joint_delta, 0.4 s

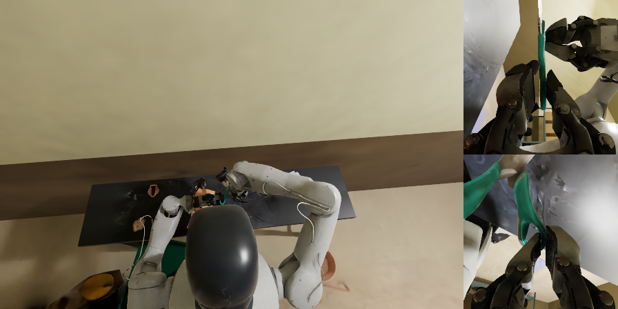R joints 43 -68 -37 -100 38 21 65, 383 -93 135, -1 0 -100, 64 -77 -1, 5. L joints 72 -69 -70 -95 -25 6 -64, 375 -2 129, 9 -100 0, 4 1 100, 7. Camera 51 -32 1182, 47 -3 -88, -8 -100 -1

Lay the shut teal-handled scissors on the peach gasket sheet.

R501505498503488474501495 L471502509529489496476493
